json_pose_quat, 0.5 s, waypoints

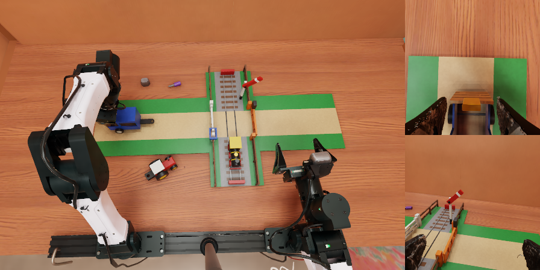R 245 -226 183, 99 9 -5, 9 -99 5, 96. L 395 351 90, 0 44 -90, 100 2 1, 54. Camera 61 35 795, 34 -1 -94, -3 -100 0
{"right": {"position": [0.245, -0.226, 0.183], "rotation": [0.015, -0.722, -0.049, -0.690], "gripper": 0.096}, "left": {"position": [0.395, 0.351, 0.090], "rotation": [0.156, -0.680, -0.698, -0.162], "gripper": 0.054}}

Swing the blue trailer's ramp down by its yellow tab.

{"right": {"rotation": [0.015, -0.721, -0.049, -0.691]}, "left": {"position": [0.394, 0.351, 0.085], "rotation": [0.160, -0.685, -0.693, -0.157], "gripper": 0.050}}
